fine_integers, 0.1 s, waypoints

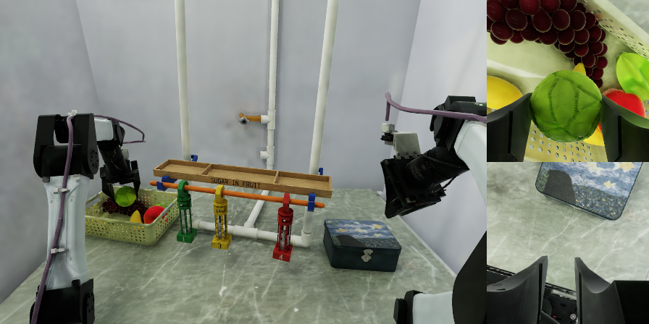R 181 -316 233, 64 19 -74, 29 -96 1, 25. L 467 409 103, 39 7 -92, 39 -92 10, 63. Camera -321 -11 520, 94 3 -35, 3 -100 0
18059,-31562,23281,-28083,-4231,-10878,2501,46726,40862,10293,29922,6426,6314,6280

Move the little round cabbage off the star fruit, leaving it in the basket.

18099,-31593,23290,-28063,-4187,-10762,2532,45923,43810,9059,30605,8250,5783,5610
